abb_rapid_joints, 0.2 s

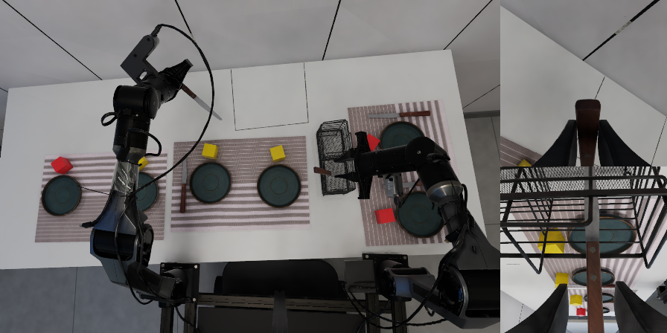R joints 0 90 -56 42 63 72, 284 -177 182, 7 60 -80, -100 6 -4, 33. L joints -9 110 -113 5 61 -46, 513 231 300, 59 -3 -80, 44 -82 36, 15. Camera 146 -9 979, 20 8 -98, -5 -99 -9
T_ROB_R: MoveAbsJ [0.4,90.4,-55.7,41.6,63.5,72.0], vmax, fine, tool0;
T_ROB_R: g_MoveTo 33.2;
T_ROB_L: MoveAbsJ [-9.2,110.3,-113.2,5.5,60.6,-45.5], vmax, fine, tool0;
T_ROB_L: g_MoveTo 15.2;

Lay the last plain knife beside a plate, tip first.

T_ROB_R: MoveAbsJ [0.6,88.5,-55.5,42.2,63.7,72.8], vmax, fine, tool0;
T_ROB_R: g_MoveTo 33.6;
T_ROB_L: MoveAbsJ [-5.1,110.3,-111.9,6.7,61.5,-50.1], vmax, fine, tool0;
T_ROB_L: g_MoveTo 10.1;
